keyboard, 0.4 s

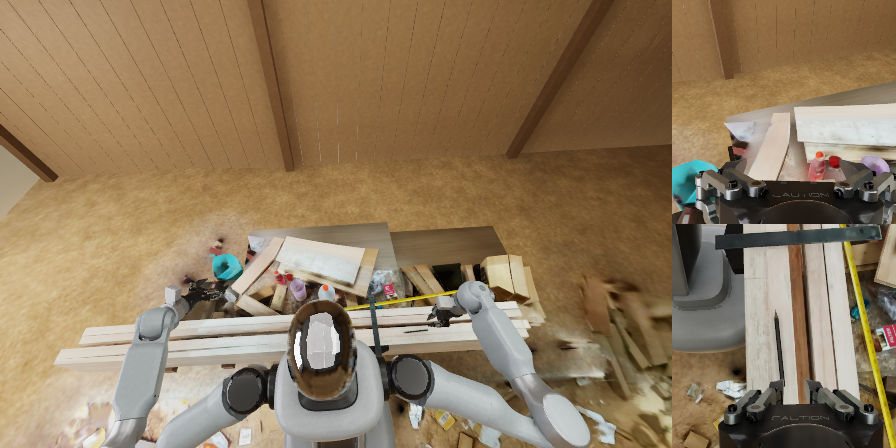R 354 1134 364, -26 97 2, 0 -2 100, 24. L -521 1007 498, 25 59 77, 95 -1 -30, 101. Camera 1417, -2 78 62, 100 3 0

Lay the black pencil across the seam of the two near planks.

R> a2 f2 s11 k1 q4 l2 x1
